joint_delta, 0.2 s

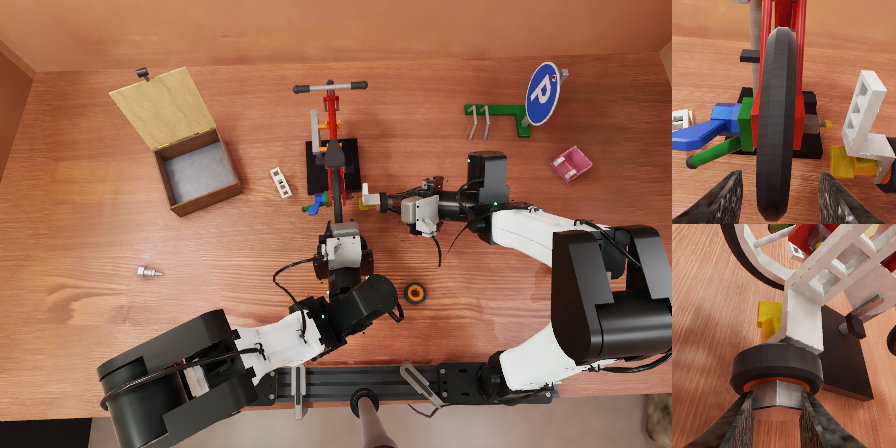R joints 5 104 43 8 -58 -89, 340 -82 77, 26 87 -42, 81 5 58, 24. L joints -64 95 28 34 -62 -33, 277 26 120, 97 5 -24, 6 -100 4, 39. Camera 60 23 786, 32 2 -95, -1 -100 -2

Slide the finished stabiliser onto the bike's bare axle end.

R500500500500500500480 L512513490524519526501
